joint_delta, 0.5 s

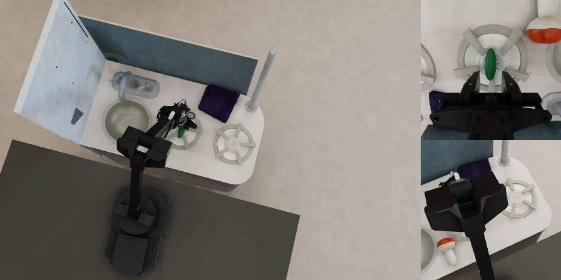R joints -10 27 31 0 29 -3, 286 -51 65, 1 0 -100, 11 99 0, 31. Camera 39 -179 1296, 17 3 -98, 19 -98 1

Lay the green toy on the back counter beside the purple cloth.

R489556492500453499501
